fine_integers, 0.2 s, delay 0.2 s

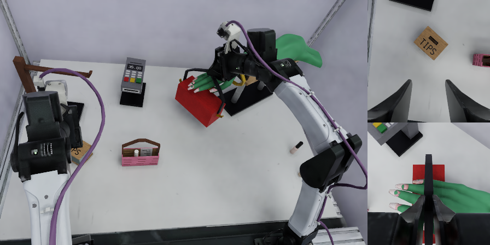R 490 -65 288, 67 54 -51, 62 -78 0, 12. L 272 353 242, 75 10 -65, 14 -99 1, 46. Camera -118 200 859, 56 -21 -80, -11 -98 18
49003,-6518,28799,-23401,-8122,-13317,1164,27156,35315,24250,-27990,-2064,-12934,4614

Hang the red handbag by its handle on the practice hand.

51043,-10649,28247,-24092,-7231,-13523,0,27149,35315,24234,-28003,-2064,-12906,4591
